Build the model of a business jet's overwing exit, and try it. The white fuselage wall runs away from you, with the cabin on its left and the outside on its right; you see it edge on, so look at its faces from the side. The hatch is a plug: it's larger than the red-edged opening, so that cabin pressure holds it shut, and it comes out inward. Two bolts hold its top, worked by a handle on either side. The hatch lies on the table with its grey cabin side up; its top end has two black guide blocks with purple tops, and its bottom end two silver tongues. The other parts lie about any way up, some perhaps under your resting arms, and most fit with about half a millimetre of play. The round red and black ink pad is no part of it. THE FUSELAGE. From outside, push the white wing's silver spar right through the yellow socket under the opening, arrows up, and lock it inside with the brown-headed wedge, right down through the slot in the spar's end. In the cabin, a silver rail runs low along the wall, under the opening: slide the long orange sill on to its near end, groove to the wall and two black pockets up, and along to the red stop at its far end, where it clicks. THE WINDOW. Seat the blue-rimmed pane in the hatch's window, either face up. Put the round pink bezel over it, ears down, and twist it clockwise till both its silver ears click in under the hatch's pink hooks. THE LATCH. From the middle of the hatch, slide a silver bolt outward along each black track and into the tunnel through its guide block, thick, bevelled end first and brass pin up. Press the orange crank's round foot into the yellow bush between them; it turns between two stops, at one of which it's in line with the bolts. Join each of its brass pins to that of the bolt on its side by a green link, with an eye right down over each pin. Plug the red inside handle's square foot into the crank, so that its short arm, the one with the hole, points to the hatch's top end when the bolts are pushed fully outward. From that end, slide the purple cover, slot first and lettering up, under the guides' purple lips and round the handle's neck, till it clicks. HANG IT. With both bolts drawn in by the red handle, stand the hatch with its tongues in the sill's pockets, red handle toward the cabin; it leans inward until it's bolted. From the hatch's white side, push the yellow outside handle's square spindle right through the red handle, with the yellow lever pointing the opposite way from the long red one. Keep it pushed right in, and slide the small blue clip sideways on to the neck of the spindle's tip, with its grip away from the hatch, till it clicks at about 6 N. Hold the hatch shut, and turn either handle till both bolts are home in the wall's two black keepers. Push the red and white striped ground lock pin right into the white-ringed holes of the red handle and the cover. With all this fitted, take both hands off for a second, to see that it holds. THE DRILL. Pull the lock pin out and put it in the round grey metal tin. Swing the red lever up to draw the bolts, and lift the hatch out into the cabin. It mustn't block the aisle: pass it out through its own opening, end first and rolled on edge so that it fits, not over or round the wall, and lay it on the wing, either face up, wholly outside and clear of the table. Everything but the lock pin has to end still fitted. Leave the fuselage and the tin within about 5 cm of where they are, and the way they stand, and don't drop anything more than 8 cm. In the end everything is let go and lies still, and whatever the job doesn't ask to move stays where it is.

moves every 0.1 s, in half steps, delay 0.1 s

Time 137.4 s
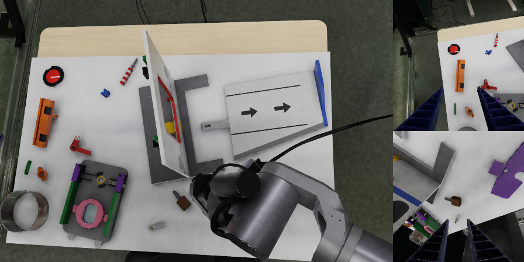C577 R476690252460591511560535428034e558601214 L368665288515571569598500479060e322569207

R590460533548480500505
R580460528548478492507
R577464526545480486505
R569464525545480482506e507448446
R569468523543480476500e499462438
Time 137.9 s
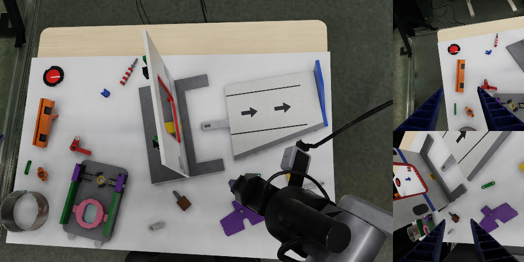C577 R497679261458581540574556463045e568578204 L368665288515571569598500479060e322569207

R565468523539480470506
R563470523536480468500
R559470523534480466506
R557472521532480462500
R555472521530478460505
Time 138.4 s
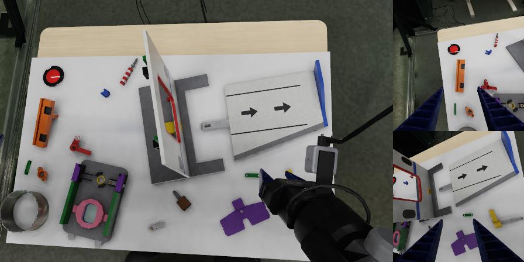C577 R513671268471574561592539497054e567571190 L368665288515571569598500479060e322569207

R553474519528478461500
R553474519526478459500
R551474519524478459500
R529484513513488475500
R510496503504498494500
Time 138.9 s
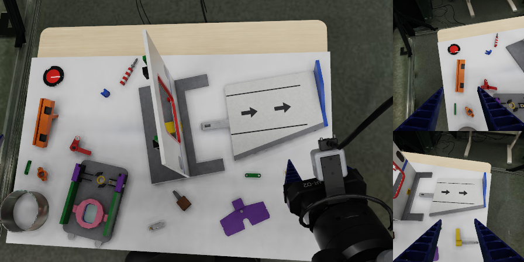C577 R526665273483567573598502521057e563570181 L368665288515571569598500479060e322569207

hold
hold
hold
hold
L492532466486492507500
L486566431471484514500
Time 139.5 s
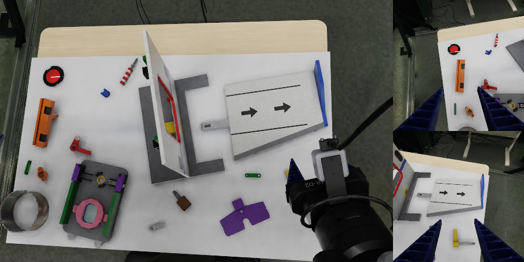C577 R527665273483566573598501522057e563570181 L367666287513572568598501480060e322570208

L495576410459488514500
L500570412453494512500
L511556407454502510500
L523544403458506506500
L533536396458512502500
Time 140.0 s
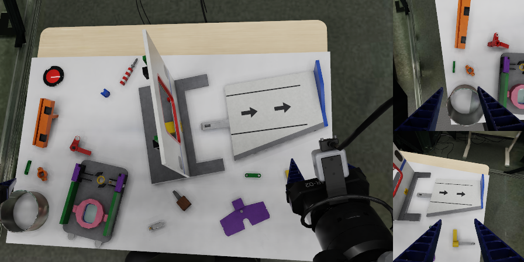C577 R527665273483566573598501522057e563570181 L366683263500593536599507485060e323577213

L535532396456516502500
L535522394454520500500e508536510
L535514394454524496500e510536509
L531498396456528494500
L531484396456530494500
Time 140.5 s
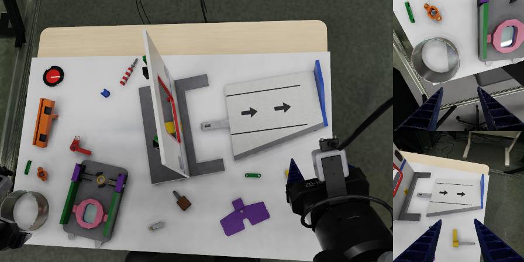C577 R527665273483566573598501522057e563570181 L374689234503600495594496466060e325585216

L533476396456532492495
L535474398457534490495
L542486422463532488500
L553498445469528488500
L572520496488518491500
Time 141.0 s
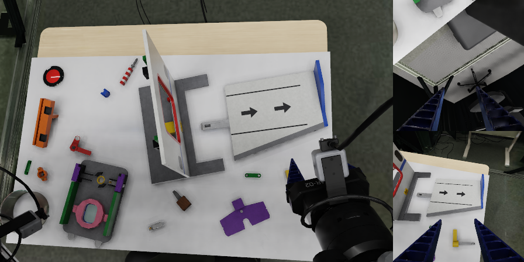C577 R527665273483566573598501522057e563570181 L383684211504592460582474448056e328593221

L588536534500510492500
L595538551506512494500
L593536551508514496500
L597528551510518497495
L597524551510522499495
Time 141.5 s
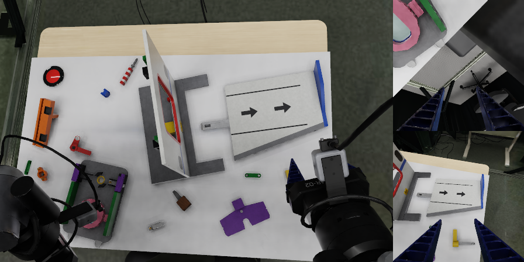C577 R527665273483566573598501522057e563570181 L407692218504590458571467437055e348615232

L603516551514526501495
L599512551516528505500
L601504551522532507500e630506581
L597500555528536509500e636488583
L593494559535540510500
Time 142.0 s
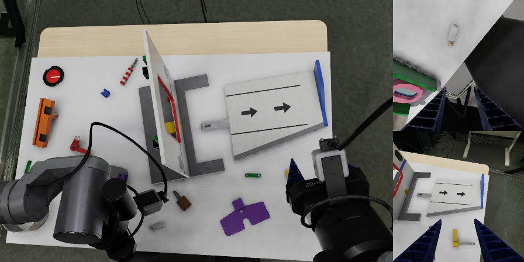C577 R527665273483566573598501522057e563570181 L434695231493596472554480418049e377624247

L589488560539540514500
L552492535524524509500
L513498513508508504500e527484517
L490504505e499490514
L496500506
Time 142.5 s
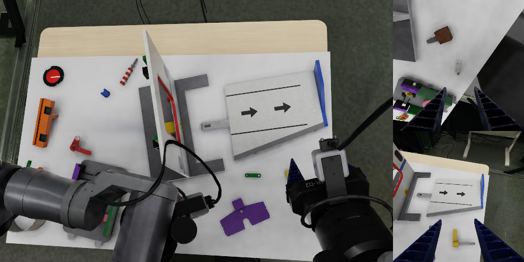C577 R527665273483566573598501522057e563570181 L448694239484598493536500407049e400620254

L496500502
L496500502
L496500502
L496500502
L496500502
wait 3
L496524500498504498485
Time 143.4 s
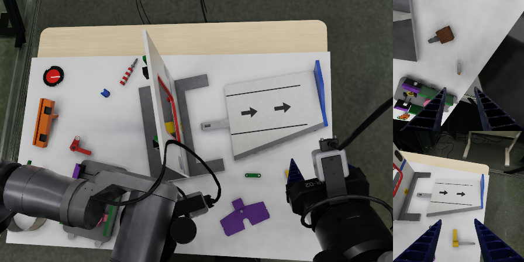C577 R527665273483566573598501522057e563570181 L448694240483598494536500407049e400619255

L494548498496508498485
L492536500498504500491
L496530498498502500487e505488516
L498534498498504498488e505486518
L492536506500506500493
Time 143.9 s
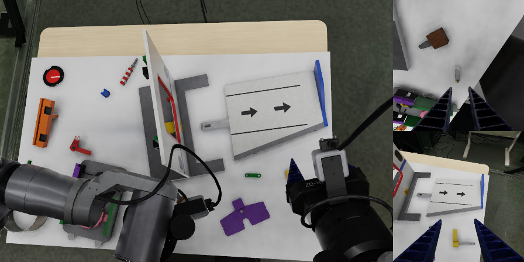C577 R527665273483566573598501522057e563570181 L447702239485598492532497405027e400619256

L494522502
L498518498
L500520496
L500518496
L502510496
